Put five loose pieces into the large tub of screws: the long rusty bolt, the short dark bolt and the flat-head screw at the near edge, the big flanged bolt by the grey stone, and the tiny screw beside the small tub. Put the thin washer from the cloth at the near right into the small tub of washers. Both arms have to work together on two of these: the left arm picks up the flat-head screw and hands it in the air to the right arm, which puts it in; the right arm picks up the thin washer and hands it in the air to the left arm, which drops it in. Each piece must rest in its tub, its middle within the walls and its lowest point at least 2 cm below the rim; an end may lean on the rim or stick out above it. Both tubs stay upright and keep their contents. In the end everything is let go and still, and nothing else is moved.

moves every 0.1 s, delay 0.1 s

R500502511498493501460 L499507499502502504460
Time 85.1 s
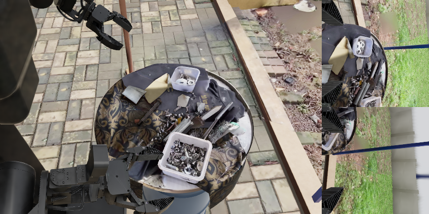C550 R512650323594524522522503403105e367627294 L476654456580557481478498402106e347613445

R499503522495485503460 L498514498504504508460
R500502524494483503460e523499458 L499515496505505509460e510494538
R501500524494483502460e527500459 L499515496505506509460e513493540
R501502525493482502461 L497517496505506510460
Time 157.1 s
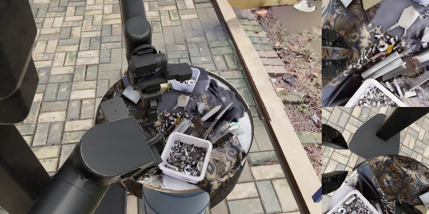C550 R482662332483594530588501548045e445586245 L493685394501600502530502405015e466599471

L474501527503502502500e490486519
L475501527503503501500e491484518
L475501528504503501500
L475501528504502501500
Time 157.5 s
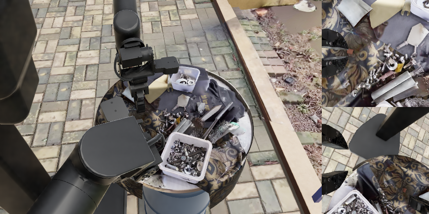C550 R482662332483594530588501548045e445586245 L482686405499600507527507404015e461595478

L474501527503502501500
L474501526503502502500
L474505526504503502500e486491514
L475508525503503501500e487491512
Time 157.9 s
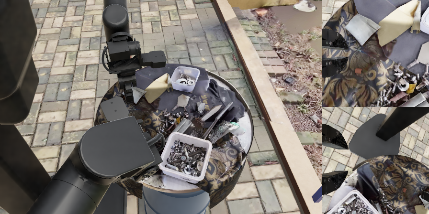C550 R482662332483594530588501548045e445586245 L472687416498599512524512404015e454593486

L477509524503502501500
L485506515
L493511505
L497516502
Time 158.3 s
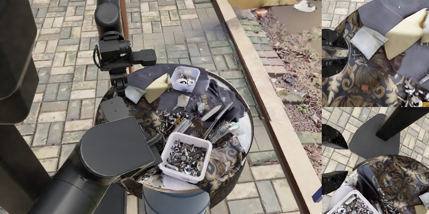C550 R482662332483594530588501548045e445586245 L466690423497599515521515403015e450591489

L497517502
L497514502e507500495
L498511501e508498495
L499508502
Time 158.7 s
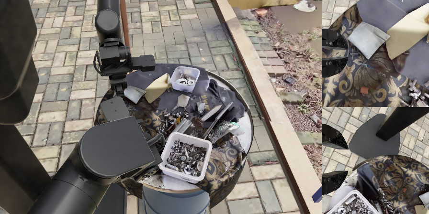C550 R482662332483594530588501548045e445586245 L465696423497599515521515403015e451592488

L500507501
L499507501
L498506501
L498506501
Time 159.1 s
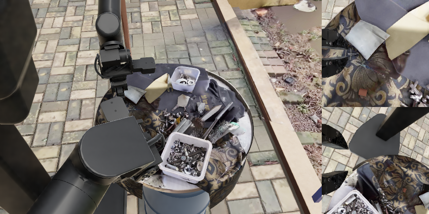C550 R482662332483594530588501548045e445586245 L465698424497599515521515403015e453593487

L499506501
L499505501e506497496
L499502500e506497497
hold
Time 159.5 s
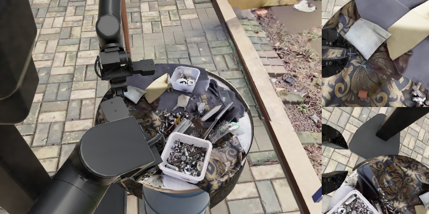C550 R482662332483594530588501548045e445586245 L464700424497599515521515403015e453593486

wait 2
L500502500
L500504500
L500506500
L499507500500501501500
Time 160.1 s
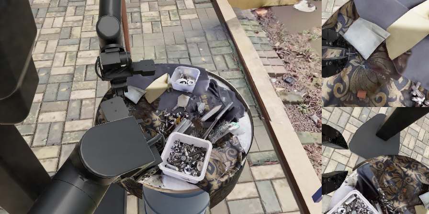C550 R482662332483594530588501548045e445586245 L465701424497599515521515403015e454593486

L499506500
L499505501
L498505501
L499505500
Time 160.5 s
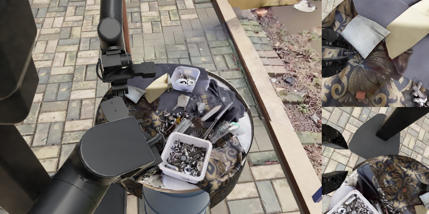C550 R482662332483594530588501548045e445586245 L465703424497599515520515403015e455593485

L499505500e505499496
L499505500
L500504501
L500500500
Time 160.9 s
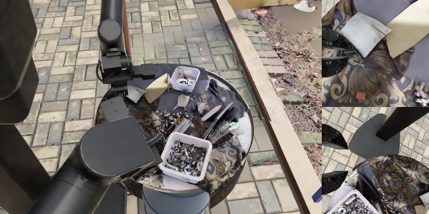C550 R482662332483594530588501548045e445586245 L465704423497599515520515403014e456593484

hold
hold
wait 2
L500501500
L500501500500500500487
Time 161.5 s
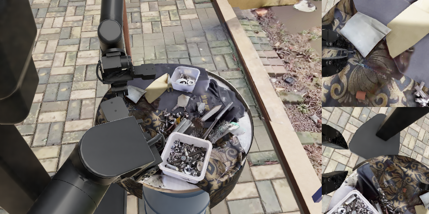C550 R482662332483594530588501548045e445586245 L465704423497599515520515403013e456593484

L500501500500500500487
L500501500500500500492
hold
hold
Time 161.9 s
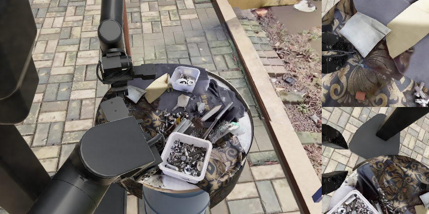C550 R482662332483594530588501548045e445586245 L465704423497599515520515403004e456593484

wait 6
L500485500498500500496
L500470499497499499496
L510457492496497498496
L516452484495497498496
L526467478495497497496
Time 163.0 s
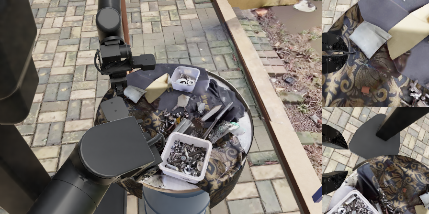C550 R482662332483594530588501548045e445586245 L464695423496599512522513403004e453589488

L529485474495497497496
L529494474496497497496
L519496484498499498496
L518497483498499499496
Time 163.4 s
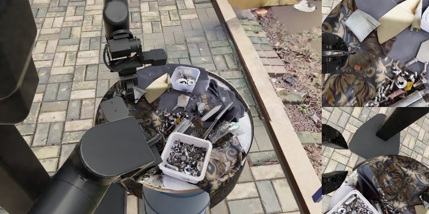C550 R482662332483594530588501548045e445586245 L475686413499600505527505404004e458586484

L522498478497498499496
L528497473496498498496
L518498483
L519498483498499499496
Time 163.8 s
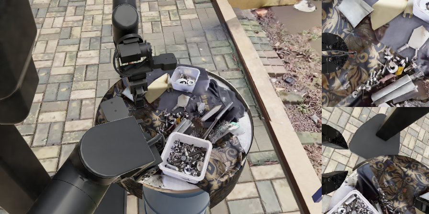C550 R482662332483594530588501548045e445586245 L484686404500600501529501404004e464587478

L522499478498498499496
L528497473497498498496
L518498483497499499496e505510490
L518498483498499499496e504512491
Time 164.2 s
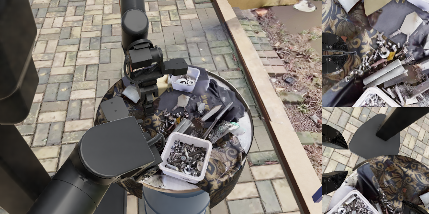C550 R482662332483594530588501548045e445586245 L492685396501600498531498405004e469588472

L521499478497497500496
L527497472496498499496
L519498483
L518498483498498499496e504510488
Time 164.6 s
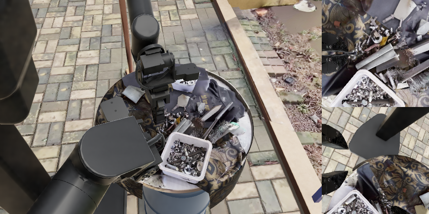C550 R482662332483594530588501548045e445586245 L501685388502600495533494406004e472592466

L522498478497498499496e505514484
L526497472496498499496
L517498483
L518498483498498499496
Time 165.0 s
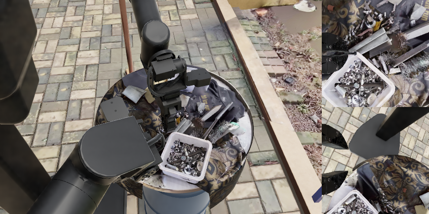C550 R482662332483594530588501548045e445586245 L509685380504600492535491407004e475595460

L522498478497498499496
L524497475497498499496e504513479
L518498484498498499496e500514486
L510506488497498500496
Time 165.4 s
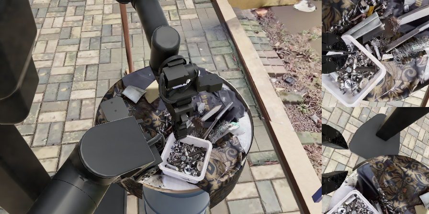C550 R482662332483594530588501548045e445586245 L517684372505599489538488408004e477598453

L508511491497499499496
L507512493
L505510495499499500496
L504508496e497512495
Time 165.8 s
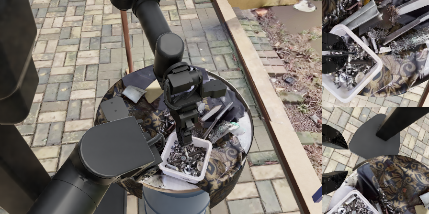C550 R482662332483594530588501548045e445586245 L521688368507599486539484409004e477601449

L503507497499499500496e496512496
L502505495
L503503496
L503502497
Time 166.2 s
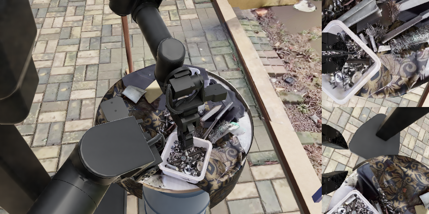C550 R482662332483594530588501548045e445586245 L522691367507599485540484410004e476604447

L503503497499499499496
L502502498
L500502499499500500516
L501502499500500500516
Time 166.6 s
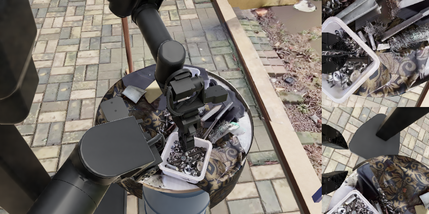C550 R482662332483594530588501548045e445586245 L523692366508598484541482410005e476605446

L500501500500500500513
L500500500500500500505e498505500
Le498505500
hold
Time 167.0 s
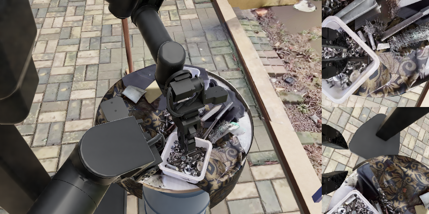C550 R482662332483594530588501548045e445586245 L523693366508598484541483410018e475606446

hold
hold
hold
hold
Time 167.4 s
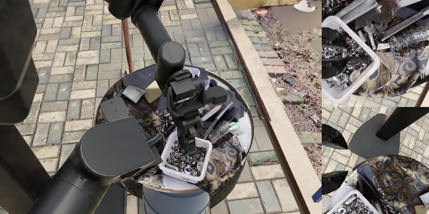C550 R482662332483594530588501548045e445586245 L523693366507598484541482410019e475606447

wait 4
L499487501
L498474503
L499458504
L499451505
L501468501
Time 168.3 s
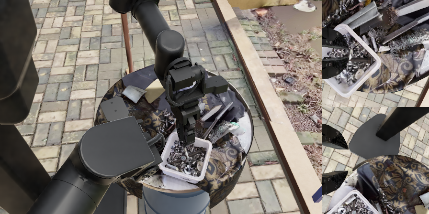C550 R482662332483594530588501548045e445586245 L521682368507599485541483410019e475603450

L502488498
hold
hold
hold
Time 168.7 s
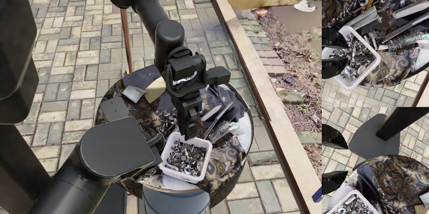C550 R482662332483594530588501548045e445586245 L522676368508598484541482410019e476600452

hold
hold
hold
hold
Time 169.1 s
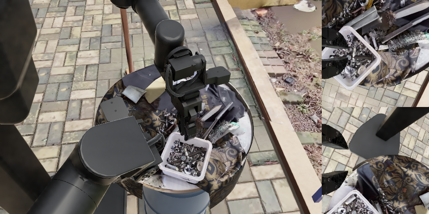C550 R482662332483594530588501548045e445586245 L522676368508598484541482410019e476600452

hold
hold
hold
hold
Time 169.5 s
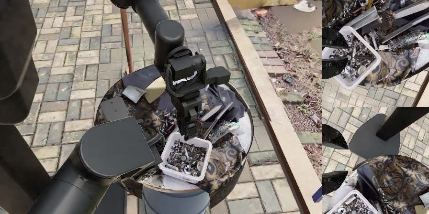C550 R482662332483594530588501548045e445586245 L522676368508598484541482410019e476600452

hold
hold
hold
hold
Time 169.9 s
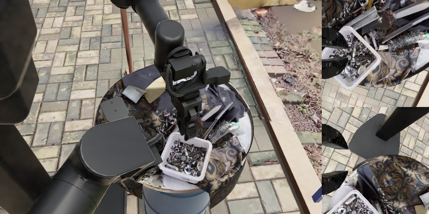C550 R482662332483594530588501548045e445586245 L522676368508598484541482410019e476600452

done
